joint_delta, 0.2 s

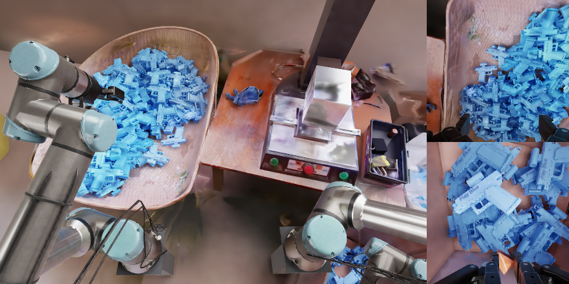R joints -39 -38 145 -204 -88 -18, -108 -669 272, -5 -12 -99, 94 -35 -1, 21. L joints 72 -126 111 -102 -83 -16, 376 357 889, 47 -2 -88, 2 100 -2, 87. Camera -160 9 1461, 54 2 -84, -1 -100 -3

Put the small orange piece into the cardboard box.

R498705413380500498479 L500500500500500500501
